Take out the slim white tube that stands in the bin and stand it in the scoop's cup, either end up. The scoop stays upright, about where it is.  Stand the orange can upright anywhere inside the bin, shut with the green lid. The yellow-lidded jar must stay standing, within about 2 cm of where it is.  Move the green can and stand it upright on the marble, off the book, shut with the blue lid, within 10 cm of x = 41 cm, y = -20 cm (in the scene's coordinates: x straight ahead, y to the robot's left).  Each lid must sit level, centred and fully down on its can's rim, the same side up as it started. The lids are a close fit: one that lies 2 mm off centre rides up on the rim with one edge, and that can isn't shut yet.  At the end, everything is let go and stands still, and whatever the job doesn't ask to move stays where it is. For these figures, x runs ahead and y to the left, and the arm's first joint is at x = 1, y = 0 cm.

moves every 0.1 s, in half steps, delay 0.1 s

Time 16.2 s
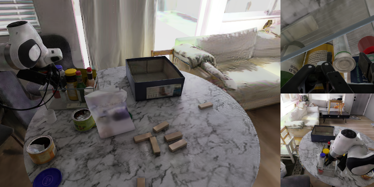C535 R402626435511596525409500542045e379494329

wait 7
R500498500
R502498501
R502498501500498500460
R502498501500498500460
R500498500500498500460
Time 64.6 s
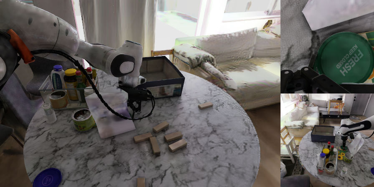C535 R481645404484597482401484501088e416535334

hold
hold
hold
hold
hold
R496500498499498502460
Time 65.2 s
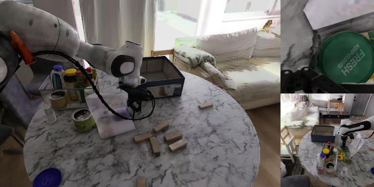C535 R481645404485597482401485501088e416535334

R498500499499498502460
R498500499499498502460
R496504498499500502460
R498504499502500501460
R498502499502500501460
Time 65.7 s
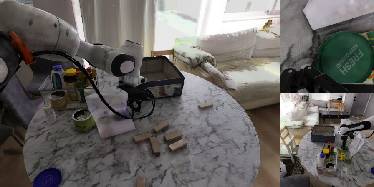C535 R481645404484597481401484501082e416535334

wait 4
R499490502
R500478504
R500454513
R500430522
R496392521
R494364515
R470352514
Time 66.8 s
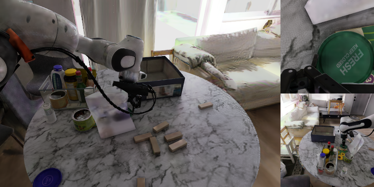C535 R481636407484597482401484500082e415532333

R445350514497506501490
R420378515497510501490
R403404513495514502490
R396428509495516502490
R396438505495518502490
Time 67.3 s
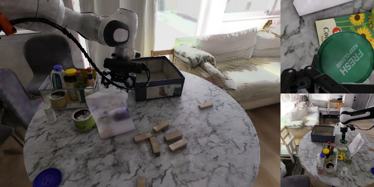C535 R471616412483597483401483502082e410521332

R397440503496518503490
R402438503497520501490
R403436504497520501490
R403434504498520499490
R403436504498520499490
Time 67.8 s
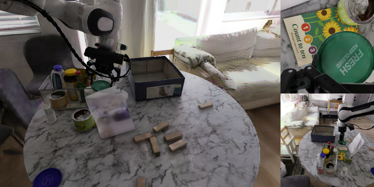C535 R456608415480596483402481510082e404512331

R402438506498520499490
R404438507498520499490
R404440507498520499490
R404446507498520499490
R402450506498520499490
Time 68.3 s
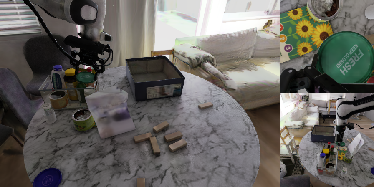C535 R439600419477596484404480518082e397504329

R402454506498520499490
R401464507498522499490
R401472509498522499490
R401480512500522500490
R400490514501522498490
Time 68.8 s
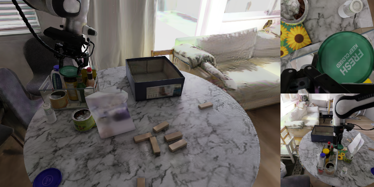C535 R422595423475595484406479526082e391498328

R402496515501522498490
R403498513501522498490
R417514509501518498490
R434526506502514496490
R452532502502512496490
